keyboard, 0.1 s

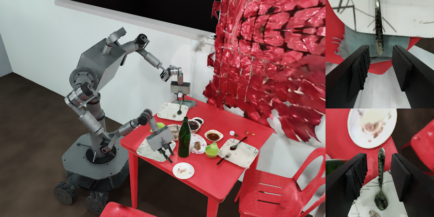R 34 1178 1240, 40 90 -15, -84 29 -46, 34. L 140 1184 1868, 7 95 29, -98 1 21, 33. Camera 1259, 0 56 83, 100 0 0

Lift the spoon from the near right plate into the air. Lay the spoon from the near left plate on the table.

R> d3 f5 s1 x2 L> d1 f5 w1 x1
